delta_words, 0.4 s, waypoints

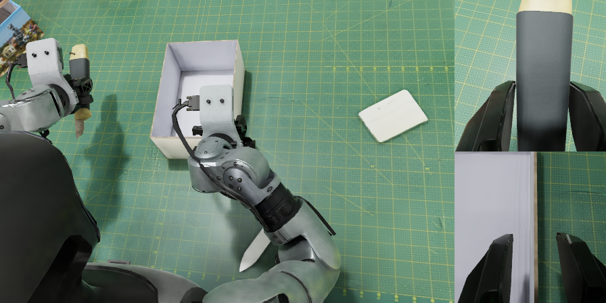R -100 610 340, 6 63 78, 100 0 -8, 26. L -374 570 419, -7 68 73, 100 1 9, 31. Camera 694, -16 90 41, 98 17 0

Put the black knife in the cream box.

R right 12 up 36 away 6 tipaway 2 cw 1 tipleft 1 open 1 L right 66 up 16 away 5 tipnear 2 cw 7 close 26
